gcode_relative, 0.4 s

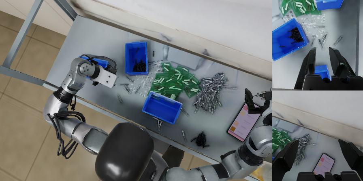R 376 -258 209, 70 36 -61, 43 -90 -5, 82. L 212 224 112, 9 -45 -89, -99 0 -11, 26. Camera 153 -52 900, 8 22 -97, 45 -88 -16

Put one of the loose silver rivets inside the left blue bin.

T2 G91 G1 X-22.5 Y-8.0 Z-22.1 A5.0 B2.3 C-11.5 S26.0
